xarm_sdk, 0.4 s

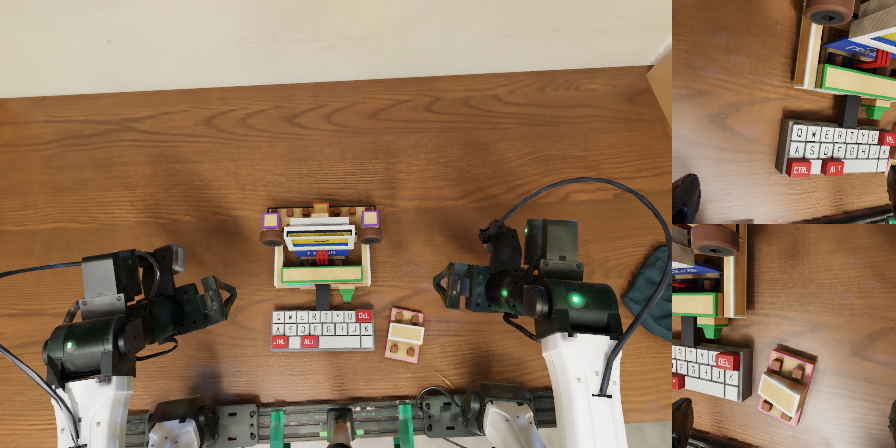R 205 -209 196, 33 36 -88, 0 -93 -38, 92. L 195 205 200, 37 -34 -86, 13 -90 42, 92. Camera 48 -5 911, 35 0 -94, -4 -100 -1
right.set_servo_cartesian([205.1, -209.4, 196.3, -156.7, -17.5, -7.6])
right.set_gripper_position(837)
left.set_servo_cartesian([195.3, 204.9, 200.4, 154.2, -16.9, 16.4])
left.set_gripper_position(838)

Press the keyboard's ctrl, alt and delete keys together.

right.set_servo_cartesian([204.3, -207.6, 201.7, -155.9, -19.1, -7.3])
right.set_gripper_position(848)
left.set_servo_cartesian([202.0, 206.7, 201.3, 154.2, -17.9, 15.7])
left.set_gripper_position(845)
